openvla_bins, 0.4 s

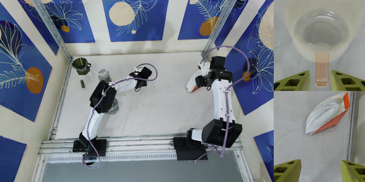R 393 -58 879, 15 1 99, 96 -24 -14, 47. L 17 -70 1102, 0 -10 100, 100 -5 -1, 24. Camera 971, -3 -51 -86

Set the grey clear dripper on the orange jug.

128 128 128 128 128 128 132 128 128 128 129 128 128 147
